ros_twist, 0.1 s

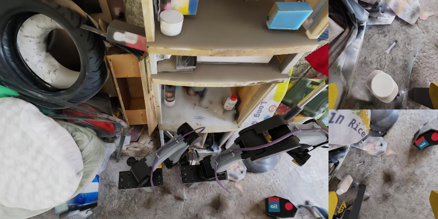R 50 -521 594, 4 -15 -99, -85 -52 4, 93. L 128 -153 246, 6 -72 -69, -99 -12 3, 93. Camera -127 35 1349, 51 -3 -86, -8 -100 -2

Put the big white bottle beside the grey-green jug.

right_twist: {linear: {x: -0.003, y: -0.002, z: -0.002}, angular: {x: 0.00, y: 0.00, z: 0.00}}
right_gripper: {position: 0.093}
left_twist: {linear: {x: -0.004, y: -0.009, z: -0.046}, angular: {x: 0.02, y: -0.03, z: -0.04}}
left_gripper: {position: 0.093}
